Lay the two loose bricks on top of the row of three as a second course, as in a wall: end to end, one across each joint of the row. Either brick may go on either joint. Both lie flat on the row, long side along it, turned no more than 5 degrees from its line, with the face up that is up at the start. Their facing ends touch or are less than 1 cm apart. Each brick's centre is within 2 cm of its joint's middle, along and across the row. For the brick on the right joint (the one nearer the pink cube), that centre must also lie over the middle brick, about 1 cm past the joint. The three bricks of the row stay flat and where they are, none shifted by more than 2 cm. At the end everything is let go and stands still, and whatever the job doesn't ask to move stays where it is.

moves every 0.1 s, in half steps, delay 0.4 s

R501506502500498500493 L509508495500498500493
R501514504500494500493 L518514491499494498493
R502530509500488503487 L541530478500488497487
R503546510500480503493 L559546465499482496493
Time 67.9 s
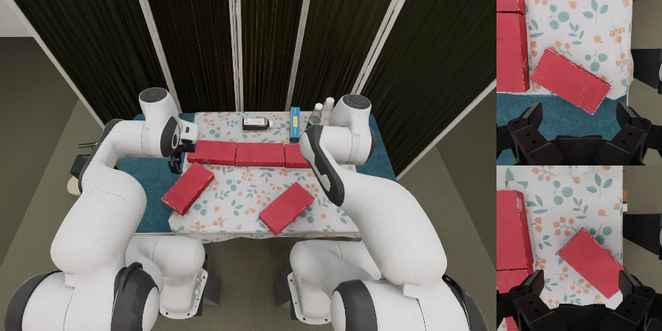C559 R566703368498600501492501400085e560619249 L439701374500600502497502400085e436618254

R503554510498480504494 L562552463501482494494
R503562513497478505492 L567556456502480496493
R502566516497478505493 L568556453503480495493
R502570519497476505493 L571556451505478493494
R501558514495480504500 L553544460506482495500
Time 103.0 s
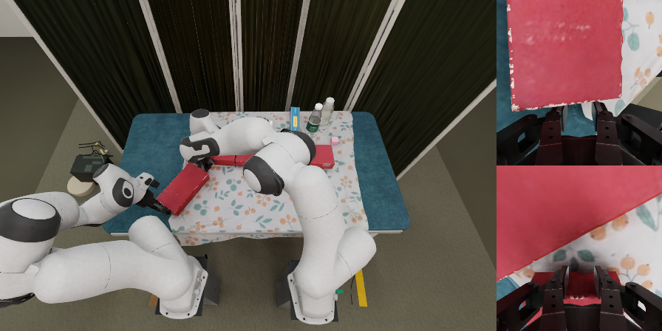C559 R444768408489598486583501444031e521647340 L409768353545589489575456451029e387628278

R501420479498520497500 L477428542507522489500
R504424479498522497500 L477430542506522488500
R508434481499520498500 L486436540506518485500
R512442483497518500500 L492442537505516483500
R516456485497514500500 L501454530505514483500
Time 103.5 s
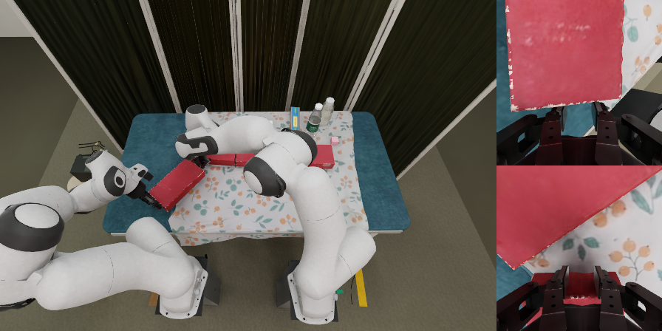C559 R441759407488598487576501435031e521644338 L401758357538591483571459443029e390627276

R520464484496512498500 L509464524503510485500
R520474484496508498500 L517474517503506485500
R520478484497506500500 L523480512503504485500
R519480485 L524482511504504486500
R519480485 L525484508504502486500
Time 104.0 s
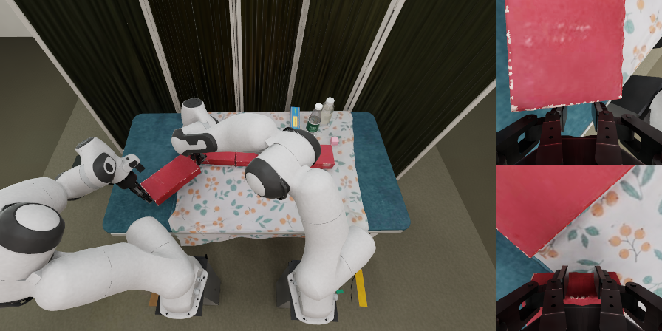C559 R439751407487599489570501428031e522640335 L394751361537591479565459436029e389627276

R519480485 L525484508504502486500
R517480483 L522486508503502488500
R512480483 L519488508502502490500
R506484485 L513494507502500493500
R500492487 L511496507
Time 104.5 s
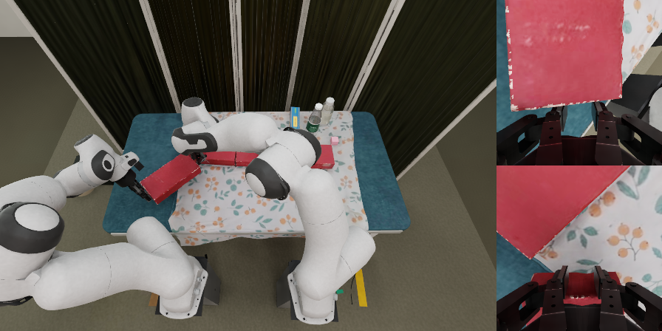C559 R440751407488599489568500427031e523639335 L394750362538590479563458435029e389627276

R494500489 L507500505
R490506490 L503500507
R488508492 L502500506
R488508492 L501500507
R487508493 L501500507
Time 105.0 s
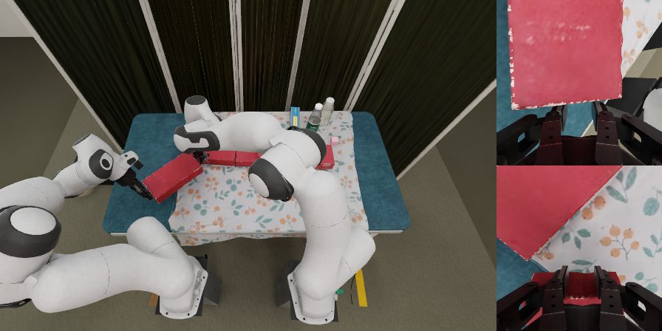C559 R443747406487599489567500426031e524636333 L396748362542588479561455434029e387628276

R487508493 L501500507
R487508493 L501500507
R487508493 L501500507
R487508493 L501500507
R487508493 L501500507
R493510495498500501500 L507498515503502500500
R503512498498502501500 L513496526503504500500
R527512509498510501500 L526496551501512502500
R548510518498518501500 L537496572501520502500
R564508526498524501500 L546500589501526502500
R570504526500528503500 L552502597500530500500
R562502522500526503500 L547502591500528500500
R557502521500526503500 L546502589500526500500e490512603
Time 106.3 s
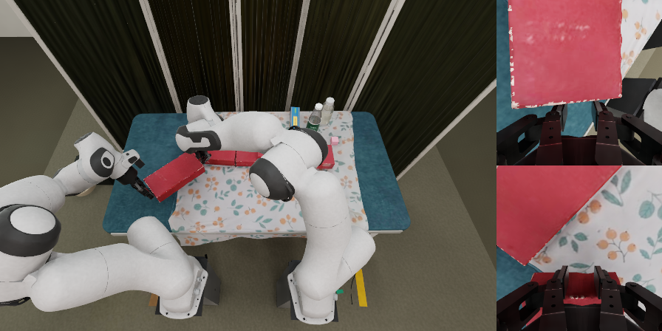C559 R447748408488599489564499423031e526635332 L398748366541588478557456431029e386629280

R553502522501526504500 L543502589502526499500e495514599
R547502521501526504500 L540502586502524499500
R546502522501526504500 L543502589502526499500
R547502524501526504500 L545500592502526499500
R546502525502526503500 L544500593502526499500
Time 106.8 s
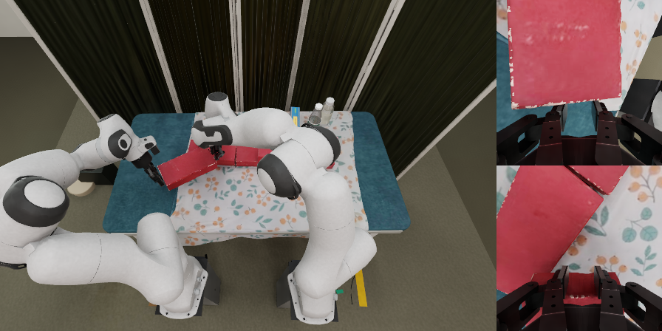C559 R463748414487599491549499413031e531632332 L408748381536588470544456422029e383631297

R544502526502526503500 L545500595503526500500
R540502527502526503500 L545502597504528502500
R538500528502526503500 L543504599504528502500
R537500530502526503500 L544504600504528502500
R536500532502526503500 L546502602504528502500e527542598
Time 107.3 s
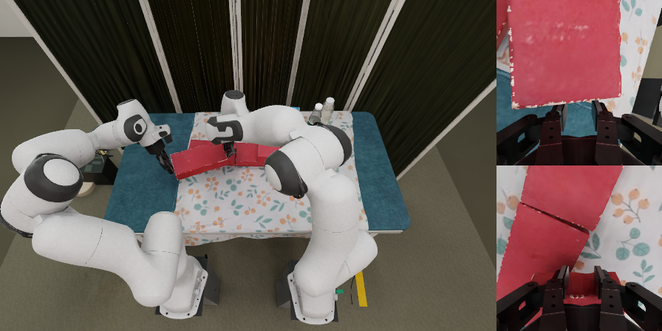C559 R477749418485599493533498406031e536629331 L417747395532587463530454416029e383635314

R535498534504526505500 L547502603506528501500e535542598
R515498529504520505500 L531500580505520503500
R512498528504520505500 L532496582507522505500
R514498530504520505500 L535494585507522505500
R516498533505522503500 L538492590508524504500
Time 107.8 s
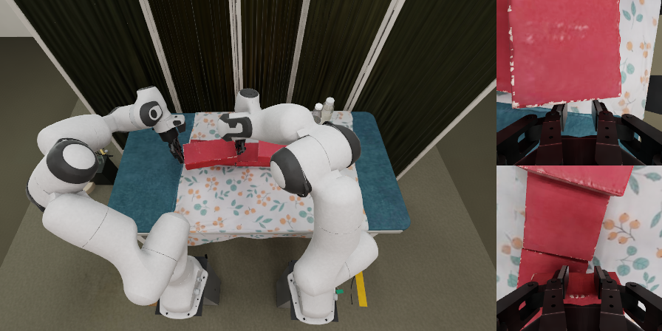C559 R490749422485599495517498401031e539627330 L427748410526587458515453413029e385642329

R520504535505522503500 L544496593508524504500
R522508537505522503500 L545500595508524504500
R511516532505518503500 L535506579508518504500
R499522531505514503500 L524510565507514502500
R487524526505508503500 L509510549507508502500
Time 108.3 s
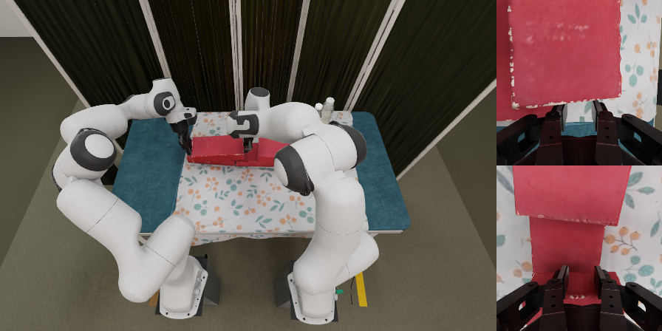C559 R498749425484599497504498400031e541627330 L434749421521587455503453412029e391649342

R479526525505504503500 L497506538508504504500
R476532524 L489504532509502505500e515500509
R476538524 L487502531511500507500
R476544527 L485504532512500508500
R478548530 L488504536512500508500
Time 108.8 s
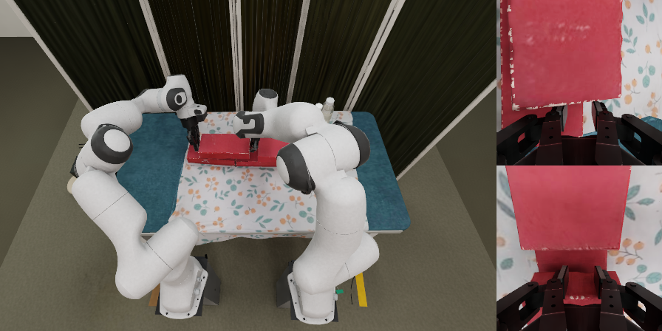C559 R504751426484599499495498400031e543627331 L440755428518586452495452412029e395656351

R481540531 L489498537513500507500
R482536532 L489494537513500507500
R479530532 L489494537513502507500
R485524532 L484492538513502507500
R491522533505498503500 L477492539513502507500
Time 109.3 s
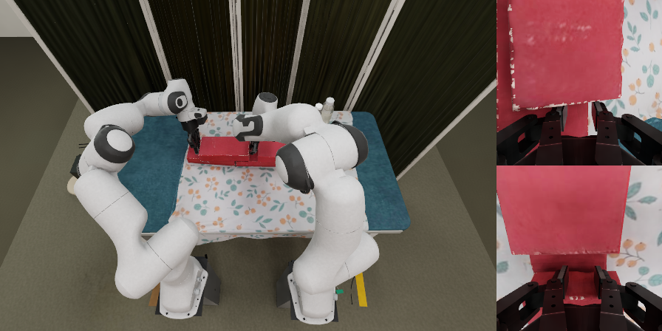C559 R504755425484599499494498400031e542627332 L439759427518585451495451413029e395659352

R493520533505496503500 L474492538513500507500
R501518533505496503500 L469492538513500507500
R506518533506496501500 L463490537513500507500
R506518533506496501500 L463488537515502509500
R507518531506496501500 L462486536515502509500
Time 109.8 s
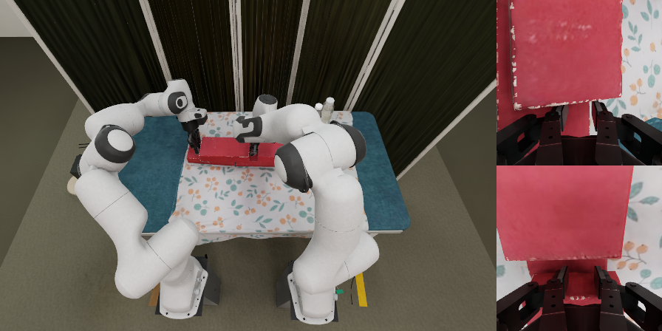C559 R504757425483599499493497400031e542628333 L439760427518585451494451413029e395659353

R507520531506496501500 L463486534515502509500
R507520531506496501500 L463486534513500510500
R507518531504496502500 L463486534513500510500
R507518531503494500500 L463486534513500510500
R507518528 L464486532513502510500
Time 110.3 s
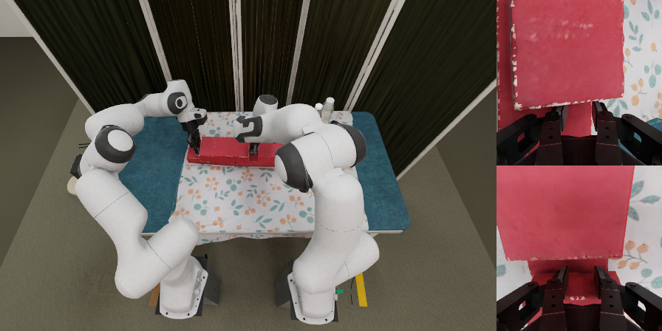C559 R504757425483599499493498400031e542628333 L439760427519585451494451413029e395660353

R506516526 L468488523510502510500
R503512520 L478488510506502508500
R500506513 L486490498502502506500
R498500504 L495492494
R499496498 L498496491
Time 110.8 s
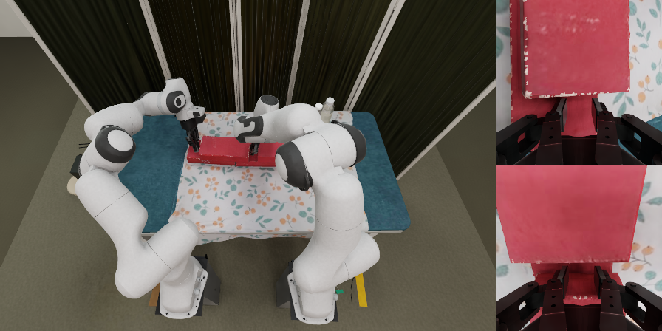C559 R504758427482598500495499400031e542629334 L436760432518588455495455411029e395660353

R502494496 L501500489
R505494493 L504502489
R505494493 L502502490
R505494493 L502502496
R505494493
